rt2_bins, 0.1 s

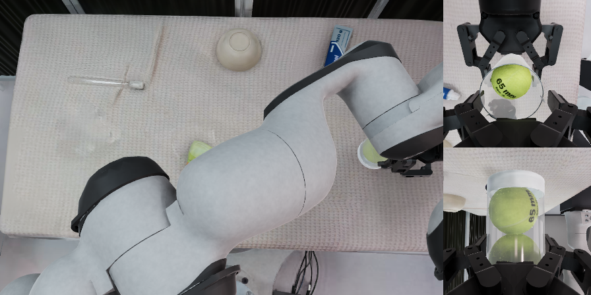R 454 -280 153, -11 93 -34, -99 -12 0, 71. L 447 -273 215, -2 -2 -100, -99 -10 2, 85. Camera 177 28 1090, 23 4 -97, 15 -99 0

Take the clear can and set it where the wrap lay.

0 128 128 128 128 128 128 162 128 128 128 128 128 128 1
